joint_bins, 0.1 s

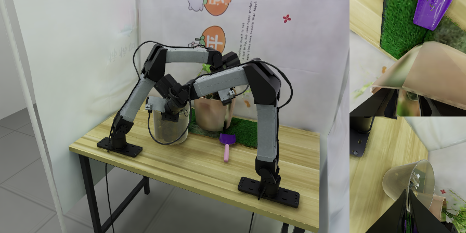R joints 87 99 73 -23 30 -39, 105 136 154, 53 55 -65, 68 18 71, 7. L joints -46 123 117 -61 -4 102, 361 -46 142, 32 -22 -92, -49 80 -36, 34. Camera -784 -325 676, 80 38 -47, 43 -90 0

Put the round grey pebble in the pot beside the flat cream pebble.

128 128 128 128 128 128 3 128 128 128 128 128 128 78
